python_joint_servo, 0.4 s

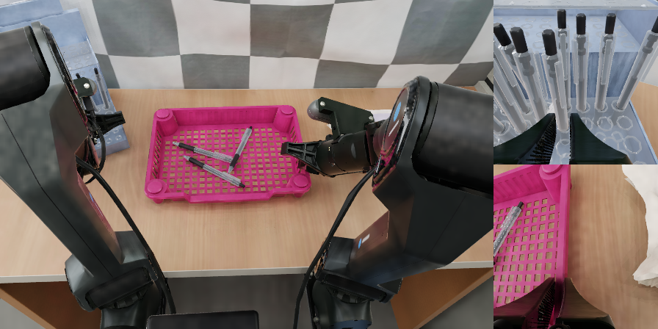R joints -21 78 -18 66 31 -73, 239 -132 43, 50 34 -80, 4 -93 -37, 7. L joints 25 90 -18 6 -38 -3, 317 301 77, 81 33 -48, 39 -92 2, 13. Camera -192 1 581, 62 -3 -78, -2 -100 2
right.servo_j([-0.360, 1.364, -0.318, 1.153, 0.535, -1.279])
right.gripper.move(0.007)
left.servo_j([0.436, 1.566, -0.318, 0.107, -0.659, -0.055])
left.gripper.move(0.013)

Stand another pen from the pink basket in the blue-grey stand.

right.servo_j([-0.363, 1.372, -0.317, 1.138, 0.540, -1.265])
right.gripper.move(0.001)
left.servo_j([0.174, 1.280, -0.385, 0.105, -0.104, -0.110])
left.gripper.move(0.057)
